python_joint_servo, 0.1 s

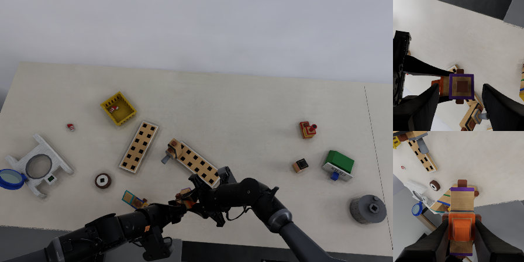R joints 35 84 -46 59 44 35, 190 -13 165, 2 72 -69, -66 -51 -55, 31. L joints -59 69 -41 1 31 104, 158 27 185, 30 -50 -81, -17 81 -56, 56. Camera 71 -36 966, 39 2 -92, 6 -100 0
right.servo_j([0.620, 1.470, -0.809, 1.022, 0.768, 0.608])
right.gripper.move(0.031)
left.servo_j([-1.026, 1.210, -0.720, 0.024, 0.532, 1.821])
left.gripper.move(0.056)

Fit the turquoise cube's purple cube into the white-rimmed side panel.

right.gripper.move(0.000)
left.servo_j([-1.023, 1.247, -0.707, 0.029, 0.482, 1.812])
left.gripper.move(0.055)
